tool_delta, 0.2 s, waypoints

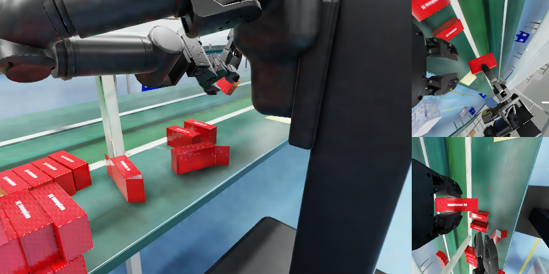R 70 154 988, -37 92 -11, -50 -30 -81, 40. L 62 165 849, 38 44 82, 83 -55 -9, 37. Camera 375, 0 38 93, 100 -1 0

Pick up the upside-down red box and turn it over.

R508482522510515505460 L495487483501488514531
